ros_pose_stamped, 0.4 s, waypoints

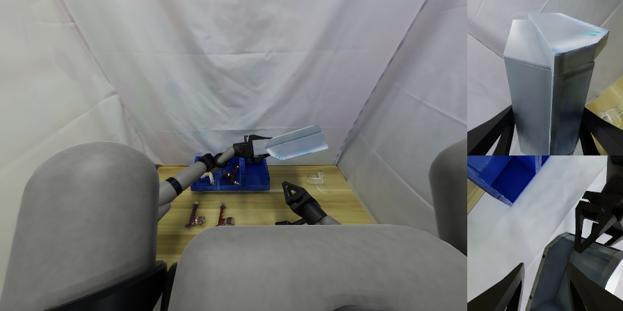R 316 -126 198, 93 32 -20, -5 63 78, 39. L 447 -77 268, -2 -98 18, -64 -13 -76, 55. Base. Camera 66 58 617, 69 0 -72, -1 -100 -1
right_pose: {position: {x: 0.3163, y: -0.1262, z: 0.1983}, orientation: {x: 0.223, y: 0.742, z: 0.371, w: 0.512}}
right_gripper: {position: 0.0386}
left_pose: {position: {x: 0.4469, y: -0.0769, z: 0.2682}, orientation: {x: 0.211, y: -0.604, z: 0.721, w: 0.267}}
left_gripper: {position: 0.0551}
base: {forward: 0.0000, left: 0.0000, turn_left: 0.000}

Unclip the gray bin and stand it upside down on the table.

right_pose: {position: {x: 0.2868, y: -0.1365, z: 0.1688}, orientation: {x: 0.251, y: 0.775, z: 0.336, w: 0.472}}
right_gripper: {position: 0.0401}
left_pose: {position: {x: 0.4481, y: -0.1125, z: 0.2332}, orientation: {x: 0.211, y: -0.638, z: 0.712, w: 0.204}}
left_gripper: {position: 0.0153}
base: {forward: 0.0000, left: 0.0000, turn_left: 0.001}
